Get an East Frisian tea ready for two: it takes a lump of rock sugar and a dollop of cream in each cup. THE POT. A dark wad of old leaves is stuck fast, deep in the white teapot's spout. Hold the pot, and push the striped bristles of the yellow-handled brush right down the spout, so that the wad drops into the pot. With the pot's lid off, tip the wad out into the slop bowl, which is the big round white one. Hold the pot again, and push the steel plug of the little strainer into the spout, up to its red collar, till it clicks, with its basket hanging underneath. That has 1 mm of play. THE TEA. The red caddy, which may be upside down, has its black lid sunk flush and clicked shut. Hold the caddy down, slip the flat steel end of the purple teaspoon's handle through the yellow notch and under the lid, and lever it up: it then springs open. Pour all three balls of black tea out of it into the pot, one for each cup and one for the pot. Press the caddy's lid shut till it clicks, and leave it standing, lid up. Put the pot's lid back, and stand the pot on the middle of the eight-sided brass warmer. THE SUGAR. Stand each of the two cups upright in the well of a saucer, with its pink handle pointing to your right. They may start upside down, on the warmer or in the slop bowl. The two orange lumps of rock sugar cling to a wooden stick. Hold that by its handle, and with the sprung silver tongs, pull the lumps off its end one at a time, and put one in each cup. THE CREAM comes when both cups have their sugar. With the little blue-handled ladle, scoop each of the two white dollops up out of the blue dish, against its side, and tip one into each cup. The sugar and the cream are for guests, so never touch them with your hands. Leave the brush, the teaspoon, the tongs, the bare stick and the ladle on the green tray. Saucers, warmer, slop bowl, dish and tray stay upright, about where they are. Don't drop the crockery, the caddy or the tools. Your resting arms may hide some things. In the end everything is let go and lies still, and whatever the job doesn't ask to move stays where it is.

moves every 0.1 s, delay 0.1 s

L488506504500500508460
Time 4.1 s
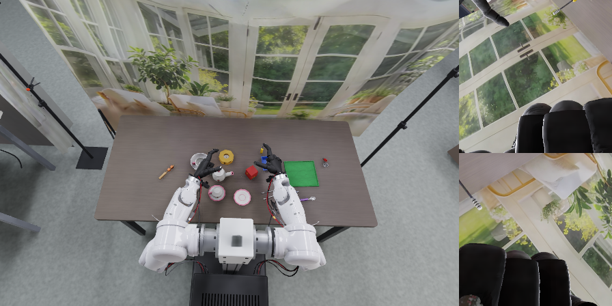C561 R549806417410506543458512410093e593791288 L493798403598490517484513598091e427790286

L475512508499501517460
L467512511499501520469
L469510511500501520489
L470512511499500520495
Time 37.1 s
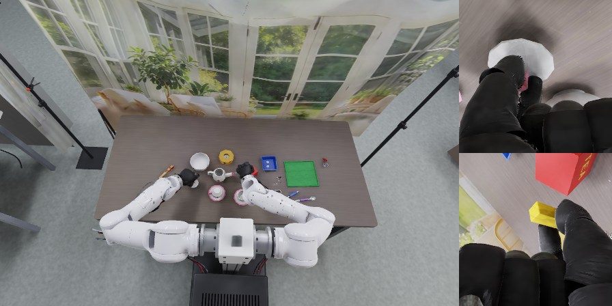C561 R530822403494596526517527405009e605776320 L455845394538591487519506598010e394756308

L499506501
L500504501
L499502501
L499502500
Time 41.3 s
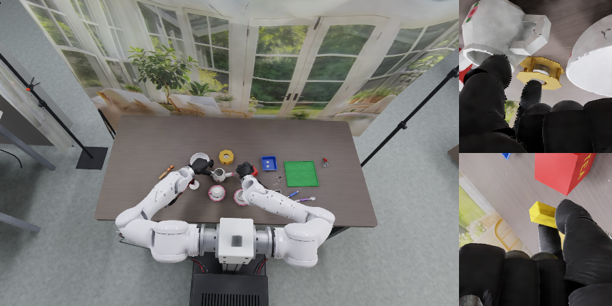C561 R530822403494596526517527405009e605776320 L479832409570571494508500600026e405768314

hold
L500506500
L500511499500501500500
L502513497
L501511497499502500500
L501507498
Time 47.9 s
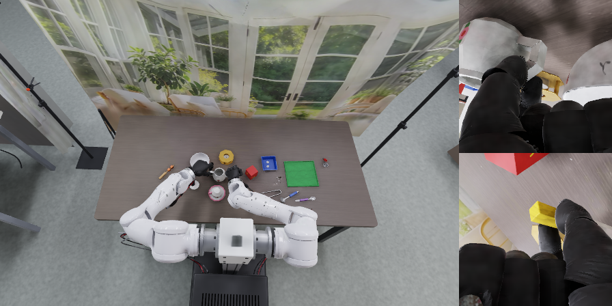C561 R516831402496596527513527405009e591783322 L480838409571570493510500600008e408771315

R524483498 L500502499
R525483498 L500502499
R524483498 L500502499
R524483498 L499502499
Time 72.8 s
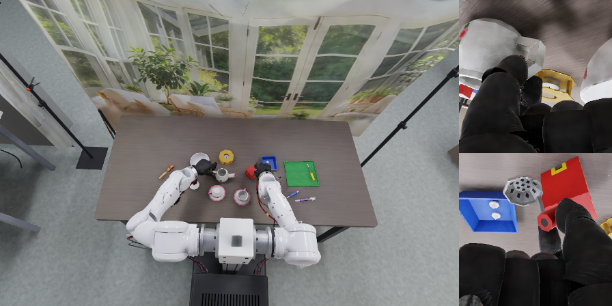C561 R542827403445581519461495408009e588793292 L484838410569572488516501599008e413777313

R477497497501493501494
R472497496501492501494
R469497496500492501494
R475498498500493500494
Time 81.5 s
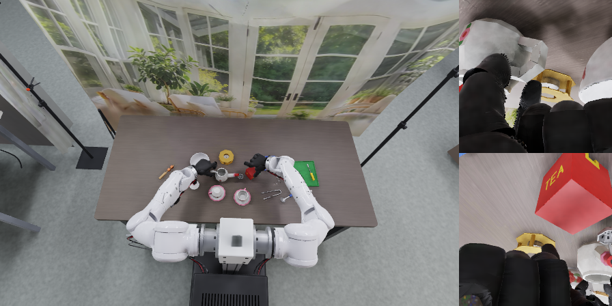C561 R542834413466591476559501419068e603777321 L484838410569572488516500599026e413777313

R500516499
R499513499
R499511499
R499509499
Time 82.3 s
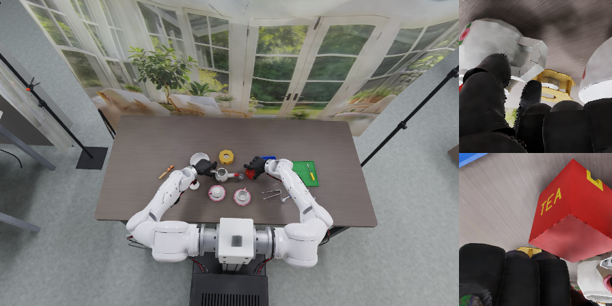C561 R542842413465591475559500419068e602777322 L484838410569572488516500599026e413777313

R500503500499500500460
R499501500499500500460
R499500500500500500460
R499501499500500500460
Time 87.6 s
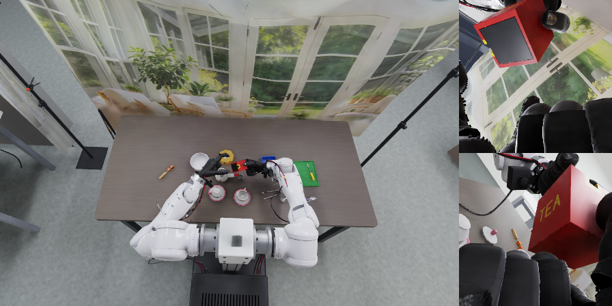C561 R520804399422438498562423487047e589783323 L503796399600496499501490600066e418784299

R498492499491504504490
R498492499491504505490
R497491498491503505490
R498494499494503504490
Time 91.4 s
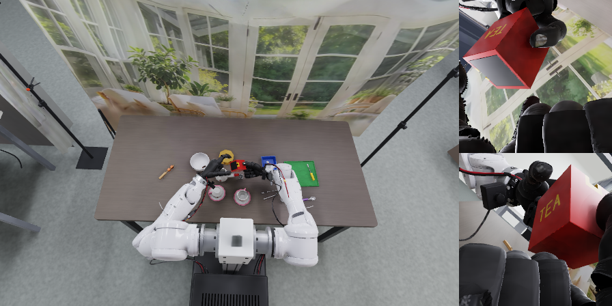C561 R519801397427433513567426496047e589786318 L506798399600495499501492600066e420786299

R500497501 L509504501
R501498501 L510504501
R501498501 L507503502
R501498502 L506503502
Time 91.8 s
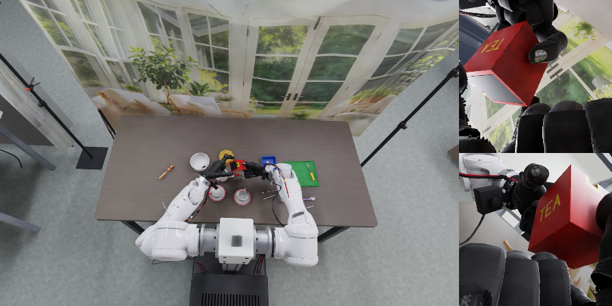C561 R519801397427433513567426496047e589786318 L510800398600495499501491600066e423787300

R501498502 L506503501
R501497502 L506503501
R500497501 L505503501
R500497501 L503501502499499500460
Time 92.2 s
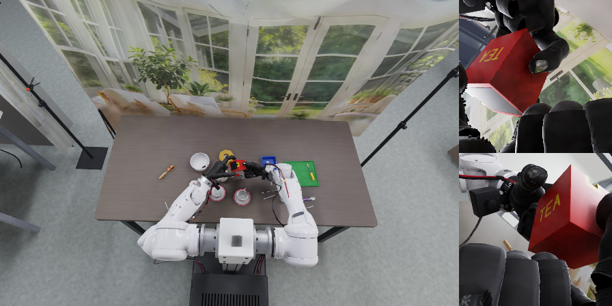C561 R519801397427433513567426496047e589786318 L512801398600495499501491600066e425788300

R501497501 L501500502499499500460
R501497501 L500499501500500500460
R501498501 L500499501500500500460
R501498501 L499499501500500500460
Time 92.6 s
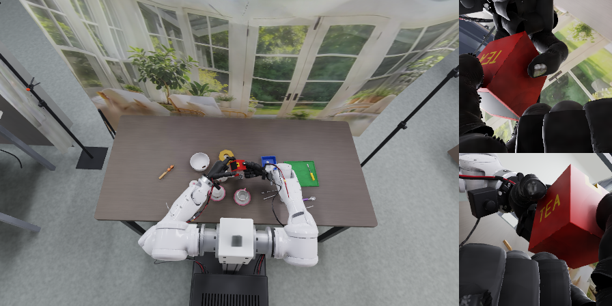C561 R519801397427433513567426496047e589786318 L513801399600495499500492600052e425788300

R500498501 L499500501
R500498501 L500499501
R501498501 L500499501
R501497501
R501497501
R500498501
R500498501
R501497501
R500497501501500500527
R500498501501500500527
R500498501500500500522
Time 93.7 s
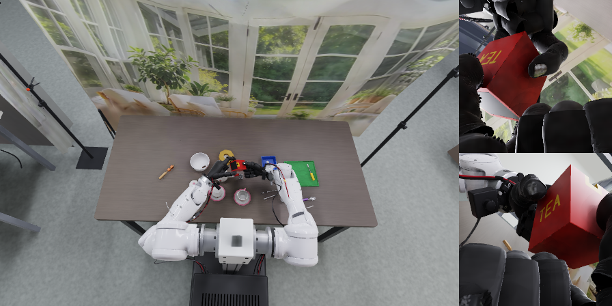C561 R519801397427433513567426496057e589786318 L513801399600495499500492600052e425788300

R501498501500500500505
R501498501
R501498501
R501498501
R508505505
R515512510
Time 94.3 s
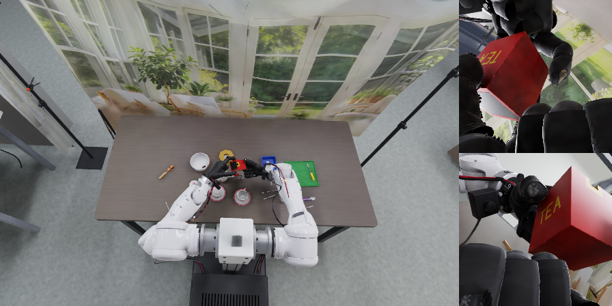C561 R519801398427433512567426496070e589786318 L513801399600495499500492600052e425788300

R519516512
R519515512
R521513504506499495460 L506510504498502507490
R523510497513497490460 L513520508496505515490
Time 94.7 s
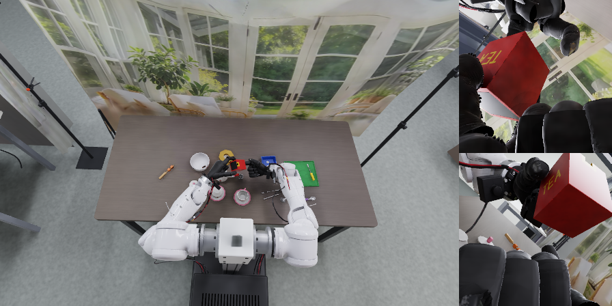C561 R526807401426433511566425495059e590783323 L513802399600497499501493600052e425788301

R527508494515496488481 L516524510496506518490
R527507493515496489500 L515524510496505518490
R527508492515496489500 L516524510495505518490
R526507492515495489500 L516525511495505518490
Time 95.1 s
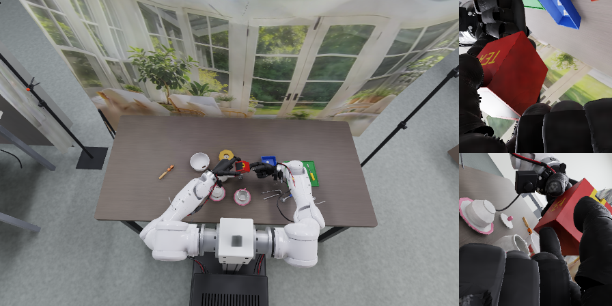C561 R537812398416446495554418481029e596780323 L520811402597521490510501600052e426787308

R525506491515495489500 L514526512495505519490
R524506491515495489500 L515526512495505519490
R524507491515495488500 L515525511495505519490
R525508491515495488500 L516525510495506518490
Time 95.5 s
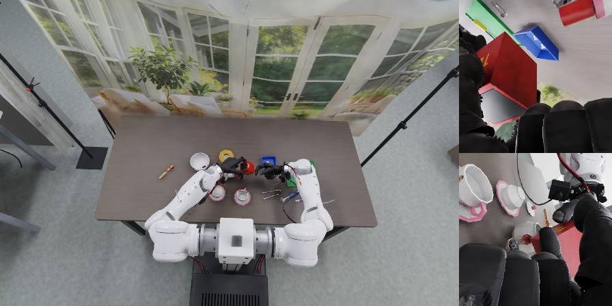C561 R548816394409466477540416465029e604777320 L527823407586547479516513598050e432785320

R526508491515496488500 L517523511496506518490
R526509491515496488500 L516524512496505518490
R526509491515496489500 L514526511496505516490
R526508492515496489500 L512529510496504514490
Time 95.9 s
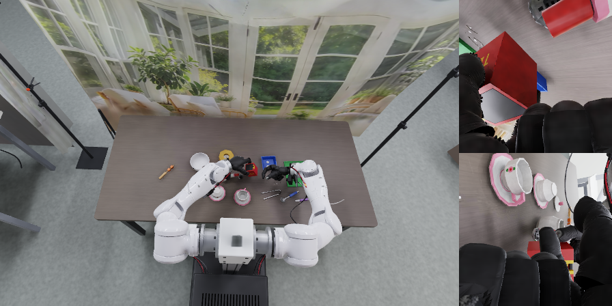C561 R557819391407486467530418451029e610774315 L533832410572563470520523595050e439782329

R526508492515496488500e521487485 L506519506498502509490
R527508491515496488500e521486484 L501507502499501503490
R527510489514495488500 L497502501
R526509489514495488500 L498502501
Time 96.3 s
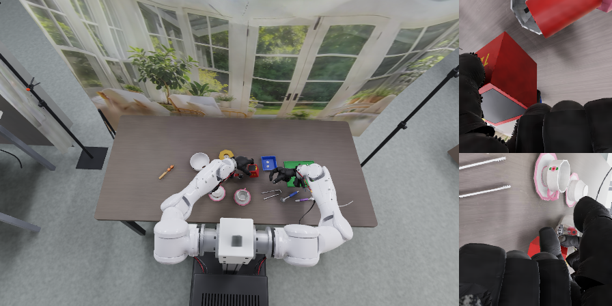C561 R567823388408509461520427435029e618770309 L536837412565569466520527594050e446780334

R526508491515496488500 L498501501
R526508491515496488500 L498501501
R525508489514495489500
R525508489514495489500
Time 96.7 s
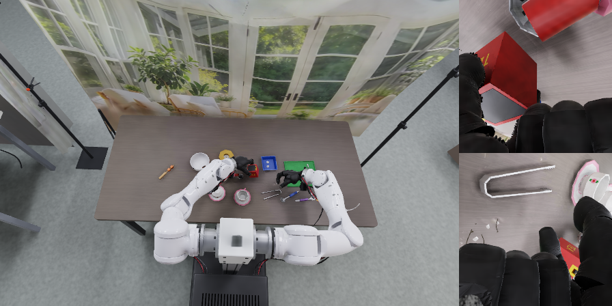C561 R578827384415534460513440421029e624764301 L535838412564569466520527594050e446780334

R526509490515496488500
R526509489515496488500
R525509488514495489500
R525509488513495489500
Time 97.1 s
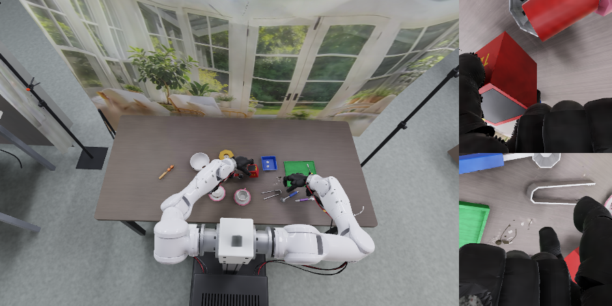C561 R588830381425556465510457410029e630757293 L535838412564569466520527594050e446780334

R525509488513496488500
R525509488514496488500
R525510488514495488500
R525510487513495488500
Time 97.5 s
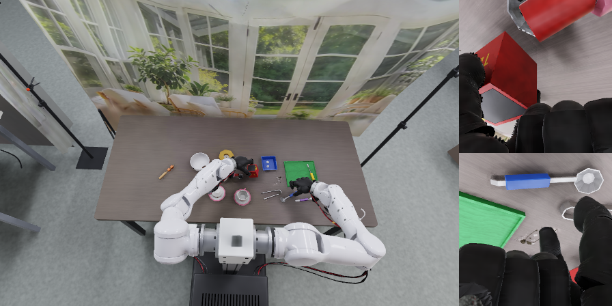C561 R598834377438575475510476403029e633748287 L535838412564569466520527594050e446780334

R515506491507498494500
R513506492506498494500
R516505495509497493500
R516506492508497493500
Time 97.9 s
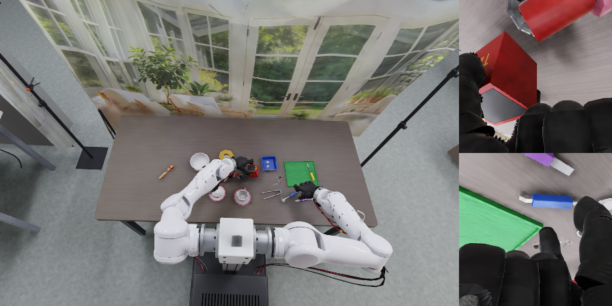C561 R605836375448584484512488401029e635742285 L535838412564569466520527594050e446780334

R510505495504499496500
R507506497502499497500
R506506499504499497500
R506507498503500498500
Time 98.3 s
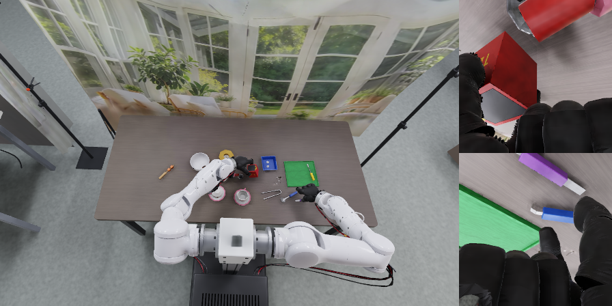C561 R609838373454588489514495401029e636739285 L535838412564569466520527594050e446780334

R505507497502500498500
R505506498503499498500
R505506498503499498500
R505506498
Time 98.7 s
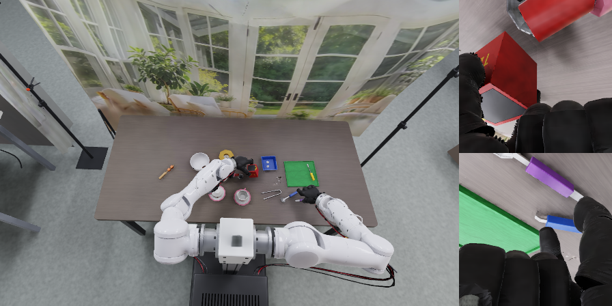C561 R611841372457590492515499401029e636740284 L535838412564569466520527594050e446780334

R503504499
hold
hold
hold
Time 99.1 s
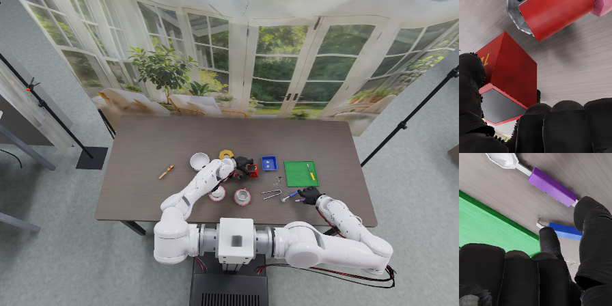C561 R612842372458590493515499401029e635742283 L535838412564569466520527594050e446780335

hold
R500510500501500499500 L500500501503502506490
R500520500 L500499501506503512490
R499516499 L503497500505503508490
R500512502 L504497499505504508490
R501513502 L502500500506505511490
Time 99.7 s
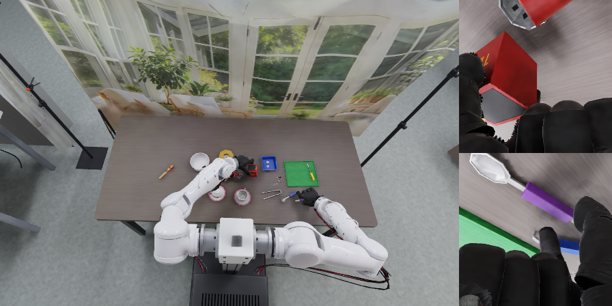C561 R612848371459591493515500401029e633748282 L534838413554578469519524595050e446779336

R500510500 L504497499505504507490
R500504501500500501472 L504498499505504508490
R500503501500500500472 L502500499507504512490
R500503501500501500481 L504502499506504510490
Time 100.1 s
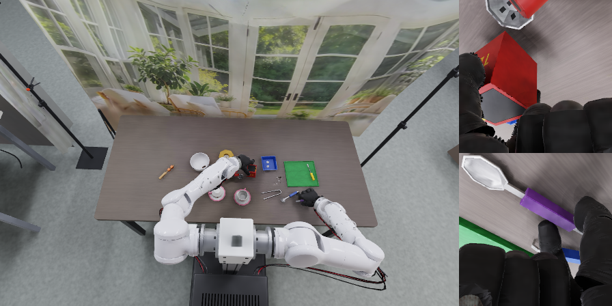C561 R612850372458590493516500401018e632751282 L534838413541587473521519596050e447777338

R500502500500501500489 L506506498503503505490
R501500500500501499491 L502507499
R501500500500501499491 L501506499
R501500500500500500491 L502506499
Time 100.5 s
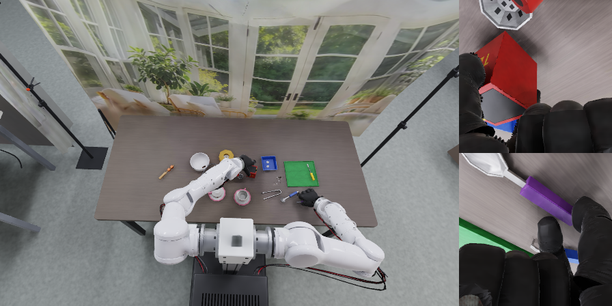C561 R612850371458590493516499401011e632751282 L535840414534591476522517596050e448776340

R501500500500500500492 L502505498
L502505497
L502505498
L502504497
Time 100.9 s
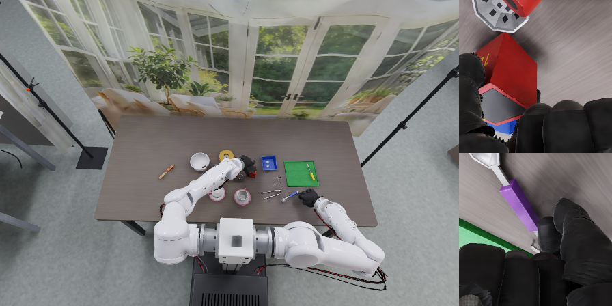C561 R612850371458590493516499401000e632751282 L535841414534591476522517596050e449776339

L502503497
L502502497500501500523
L502502498500501500523
L502502498500501500520
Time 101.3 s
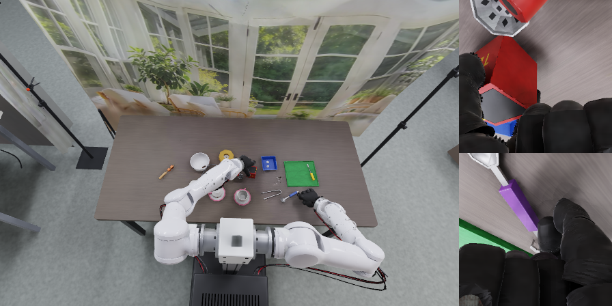C561 R612851371458590493516499401000e632751282 L535842414534591476522517596058e449776339

L502501498
L502501498
L502501498
L502501498
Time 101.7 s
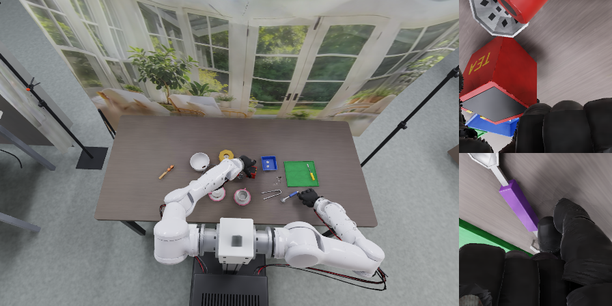C561 R612851371458590493516499401000e632751282 L535842414534591476523517596069e449777339

L502501497497499494500
L503502497494497487500
L499504499492495485500
L497506499491494486500
L499504499491495485500
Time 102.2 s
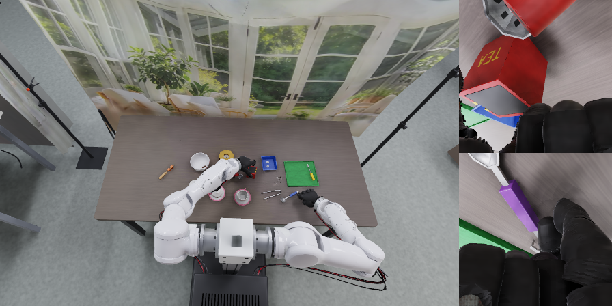C561 R612851371458590493516499401000e632751282 L536842413553580470522522595069e448779337

L499504499492495485500
L499504499495497491500
L500503498498499497500
hold
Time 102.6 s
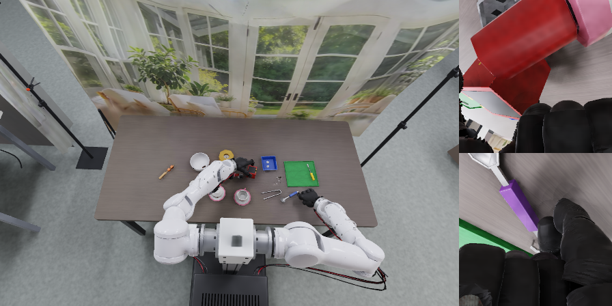C561 R612851371458590493516499401000e632751282 L535843413564570467521526594069e449780335

hold
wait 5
R501492499 L499500501
R501483498 L498501503
R503485501500507499528 L498501502500500501460
